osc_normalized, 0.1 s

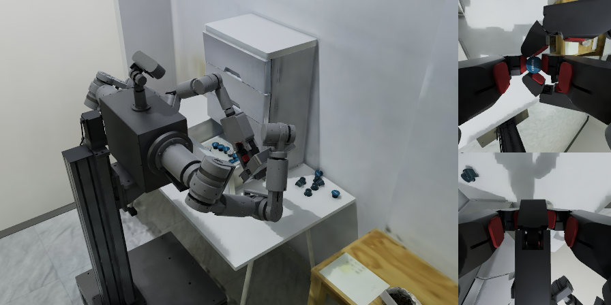R 435 -113 168, 15 58 -80, -99 7 -13, 11. L 434 -134 169, 9 -56 -82, -18 -82 54, 36. Camera -550 -1267 1316, 49 67 -56, 81 -59 0

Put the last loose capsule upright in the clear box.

[0.001, -0.009, -0.007, 0.000, 0.000, 0.000, 0.97, -0.002, -0.005, -0.002, 0.001, -0.004, -0.010, 0.65]
